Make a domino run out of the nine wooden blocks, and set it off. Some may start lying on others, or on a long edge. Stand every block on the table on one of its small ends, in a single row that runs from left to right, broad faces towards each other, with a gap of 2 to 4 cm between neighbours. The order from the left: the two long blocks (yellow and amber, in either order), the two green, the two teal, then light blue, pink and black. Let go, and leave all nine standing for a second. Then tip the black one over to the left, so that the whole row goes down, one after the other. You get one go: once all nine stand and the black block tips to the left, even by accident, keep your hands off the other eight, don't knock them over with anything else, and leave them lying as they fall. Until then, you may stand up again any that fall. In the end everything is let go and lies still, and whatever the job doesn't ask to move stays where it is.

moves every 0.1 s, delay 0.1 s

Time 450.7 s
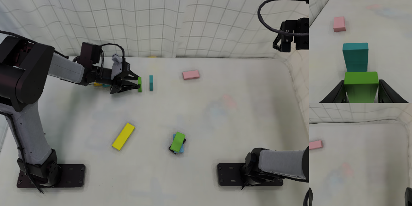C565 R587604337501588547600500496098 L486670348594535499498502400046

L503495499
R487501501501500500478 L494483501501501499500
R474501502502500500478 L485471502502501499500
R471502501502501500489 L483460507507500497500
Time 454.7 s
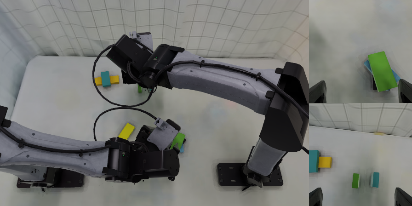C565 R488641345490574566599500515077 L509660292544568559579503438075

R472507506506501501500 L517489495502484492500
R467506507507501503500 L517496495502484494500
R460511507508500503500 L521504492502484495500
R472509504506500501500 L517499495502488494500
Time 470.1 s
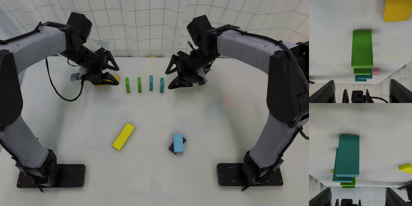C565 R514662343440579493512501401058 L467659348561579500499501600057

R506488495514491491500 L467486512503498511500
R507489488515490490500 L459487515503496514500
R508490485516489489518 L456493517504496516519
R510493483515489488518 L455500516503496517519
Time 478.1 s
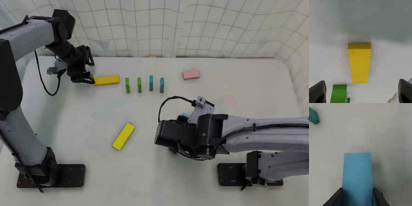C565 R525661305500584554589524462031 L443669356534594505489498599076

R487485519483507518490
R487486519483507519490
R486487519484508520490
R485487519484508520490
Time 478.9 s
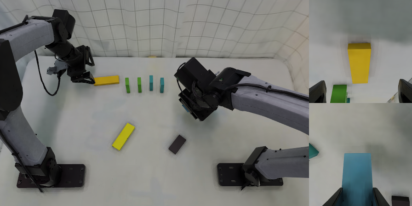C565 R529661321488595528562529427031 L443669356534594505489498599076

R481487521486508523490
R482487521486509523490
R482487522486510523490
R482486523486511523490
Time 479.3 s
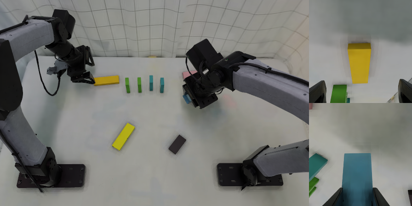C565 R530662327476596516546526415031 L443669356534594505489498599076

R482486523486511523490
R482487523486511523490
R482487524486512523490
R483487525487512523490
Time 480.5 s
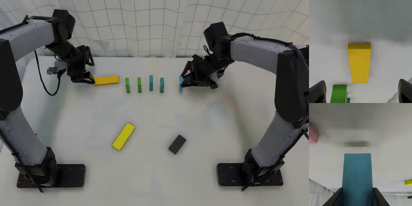C565 R526669346441581500501501400031 L443669356534594505489498599076

R485496503498500508490
R486497501499500507490
R486500500499499507490
R486502496498498506490
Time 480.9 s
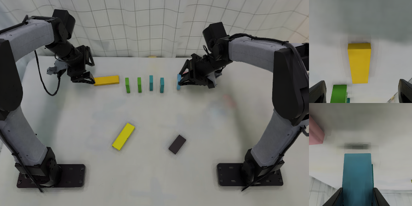C565 R524670348439579503498502400031 L443669356534594505489498599076

R487505493496498505490
R487504492496498505490
R488501494497498505490
R489499493497498505490
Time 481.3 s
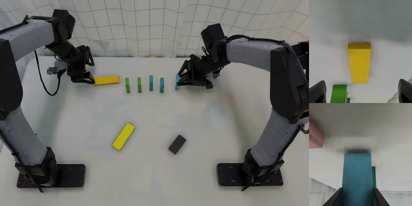C565 R523672349438579503498502400031 L443669356534594505489498599076

R490498494498497505490
R490497494498497505490
R490497494498497505490
R490497494498497505490
R490497494498497505490
R490497494498497505490
R490497494498497505490
R490497494498497505490
R491497495498498505490
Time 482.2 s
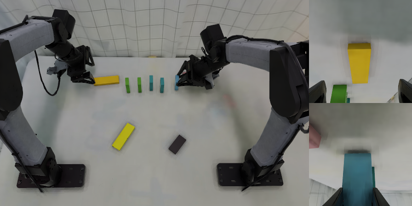C565 R523672348438578502498501400031 L443669356534594505489498599076

R494498497499499503490
R497498499
R498499499
hold
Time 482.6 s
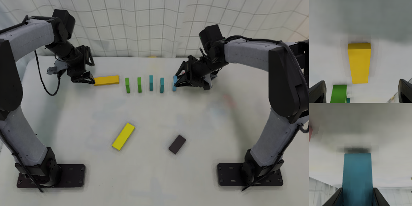C565 R521671347436577500500500400031 L443669356534594505489498599076

hold
R497501498 L503511500
R496504497499499501490 L505522499
R496504497 L505529497
R497504498 L504531495497500500500
R498501499499500500528 L502524497
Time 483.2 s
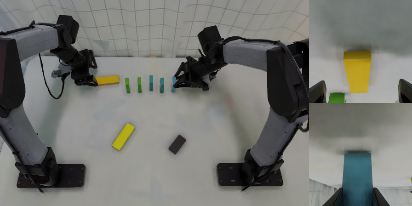C565 R520672347435576500500500400031 L445675356534594507490497599076

R499500499499500500528 L501519498
R500499500499500500523 L500511499
L500506499
R505484502501500501500 L500502498
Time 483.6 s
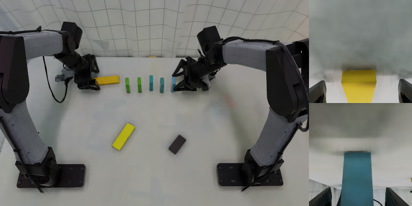C565 R520673347435576499501500400058 L445681356534594505490498599076

R510470505503500501500
R512456510506500502500
R520448522512499497500
R527447527516497491500
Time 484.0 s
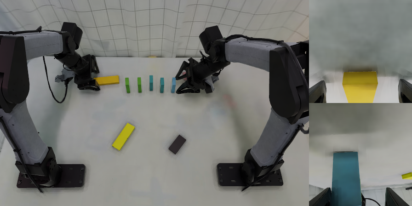C565 R523669343437577494501493400058 L445681356534594505490498599076

R523462524515497490500
R527480525515495485500
R532493525513495480500
R537501528514494476519
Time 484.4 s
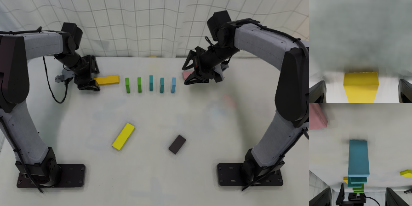C565 R529660347445583497504499400058 L445681356534594505490499599076

R539509529513494474519
R537519530511494474509
R535523534511494475500
R530519530510496480500
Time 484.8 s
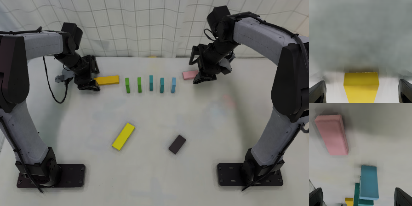C565 R537665353464593500512504401076 L445681356534594505490499599076

R521518527508497487500
R513515525507499492500
R509516522505500495500
R507513520504500496500
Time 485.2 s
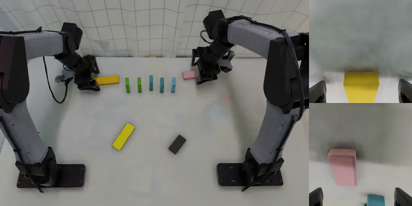C565 R541673357474597502516506401076 L445681356534594505490499599076

R507510517504500496500
R506507515504500497500
R506504514504501497500
R506504511503501497500
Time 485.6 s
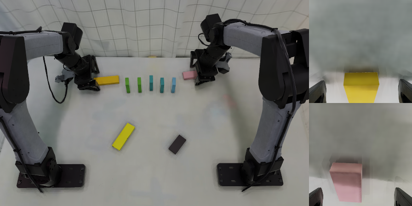C565 R541678359475597502516506401076 L445681356534594505490499599076

R505505510503501497500
R505506509502501497500
R505507507502501497500
R506505506502501497500
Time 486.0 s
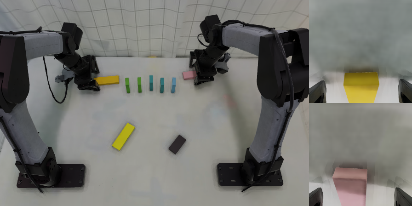C565 R541680361475597503516507402076 L445681356534594505490499599076

R506502505502501497500
R507501503501501497500
R507501503501501497500
R507502503501501497500
R507502503501501497500
R507501503501501497500
R507502503501501497500
R507502503501501497500
R506502503501501497500
R506501503501501497500
R507502503501501497500
R507501503501501497500
R507502503501501497500
R507502503501501497500
R506501503501501497500
R506502503501501497500
R507501503501501497500
R507502503501501497500
R507501503501501497500
R507502503501501497500
R507502503501501497500
R506501503501501497500
R506501503501501497500
R507501503501501497500
R508503504502502493500 L500500500500500500460
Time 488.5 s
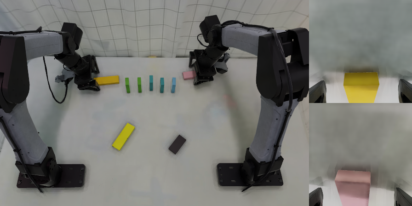C565 R540681361475597504516508402076 L445681356534594505490499599076

R509504506504503488500 L500500500500500500460
R511505507505503487481 L500501501500500500460
R511504506504503487481 L500501500500500500464
R511504505503503490460 L500501500500500500471
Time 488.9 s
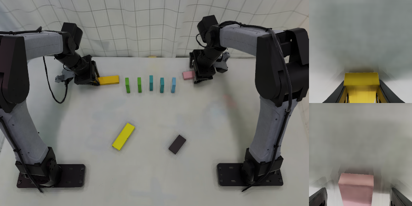C565 R541681362481598506516509402063 L445681356534594505490498599030

R512504504502502493460 L500501500499500500471
R511503504501501495460 L500501500500500500471
R511503504501501496471
R511504504501501496471
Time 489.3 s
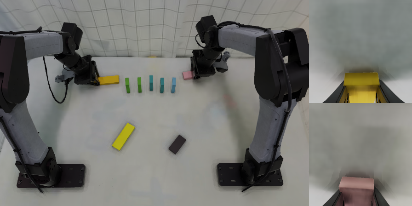C565 R542681362484598507515510402031 L445681356534594505490498599030

R510504503501501496471 L500500500
R509504503501500496490 L500485501503506498490
R509503502501500495490 L500470501506512496490
R509503502501500495490 L500466504508514496490
R507489497507495496490 L502456510513518493490
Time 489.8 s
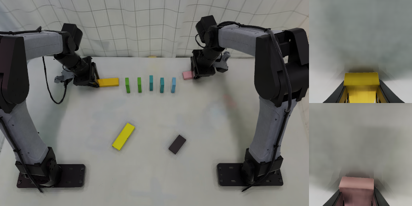C565 R542681362484598507515510402031 L445681353535594501495501600030

R505474492513489497490 L503450513516522492490
R506466489518484497490 L503449511518525491490
R502461493522481498490 L504451510520527491490
R501464496523479499490 L504456508519527490490
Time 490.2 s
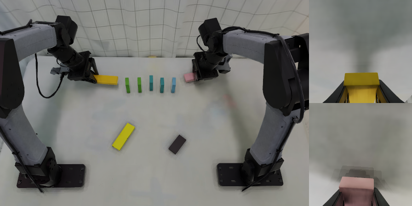C565 R542677359482597516524520405031 L446671353540592501515493599030

R502471495522479499490 L504459507519528490490
R504477495521479498490 L504463508520528491490
R504479496521479498490 L505464507521528491490
R504481497521479498490 L506466507522527490490
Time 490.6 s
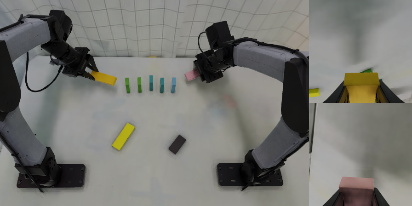C565 R542670358477591534541541418031 L447665352547588499539481590030

R502483497522479499490 L506468507522527490490
R501484497522478499490 L506471506522527490490
R503486497521479498490 L506472506522527490490
R503486498521479498490 L505474506523526490490
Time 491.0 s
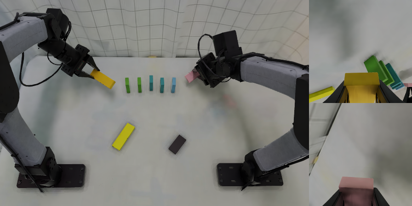C565 R541668357467582547556557440031 L448661351553585498558466574030

R502487498521479498490 L506475507523525490490
R501487498522478499490 L506476506524525489490
R500487497522478499490 L506477506524525489490
R500487496522478499490 L505478505524524489490
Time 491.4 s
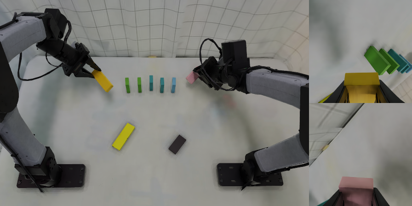C565 R541666356457571555566567465031 L450659351559581497570450551030

R499486496522478499490 L505479504524524489490
R498486496522478499490 L505479503524523489490
R497486495522478500490 L506481502524523489490
R497487494522478500490 L506482501524522489490
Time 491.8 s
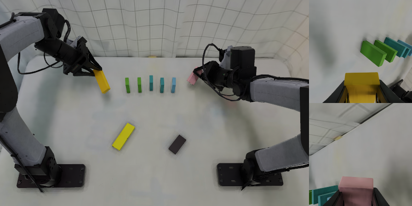C565 R540665356445559559570571493031 L451657351565576497574437524030

R497489494522478500490 L505483500524522488490
R497493493521477500490 L505484499524522488490
R497496492520477500490 L505484499525521488490
R497496491521477500490 L505486498525521489490
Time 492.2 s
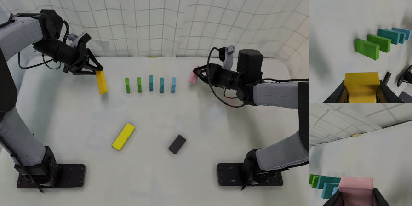C565 R539662355432546557567570523031 L453656351571571497571429496030

R496494491522477500490 L505486499525520489490
R496494491522477500490 L505485501527520488490
R496493491522477501490 L505486502527519488490
R497492493523478501490 L504487501527519488490
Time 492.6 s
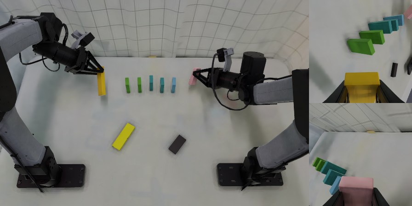C565 R538662353420536549559564550031 L454655349575566496561428468030

R497489495525478502490 L504487501527518488490
R498486499526478502490 L504488501528518488490
R498484502528478502490 L504489501528518488490
R498484503529478502490 L505489502528517487490
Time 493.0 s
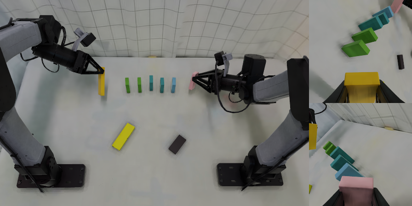C565 R536662350411527536545555571031 L455654349580560496547434442030

R499485502529478503490 L504490502528516487490
R500485503531478503490 L504492501527515487490
R500484505534478504490 L504492501527515488490
R500484507538479504490 L505493502527515488490
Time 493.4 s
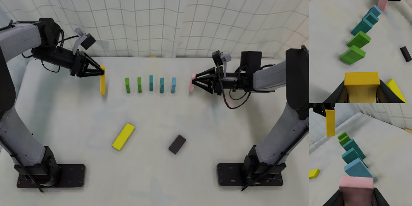C565 R535663348404521518526548584031 L457653348584554496530447421030

R501484510543481505490 L505493502528514487490
R501486512544484505490 L505494502528513487490
R501488513543487505490 L505494501528512487490
R500492514535489505490 L505495502529512487490
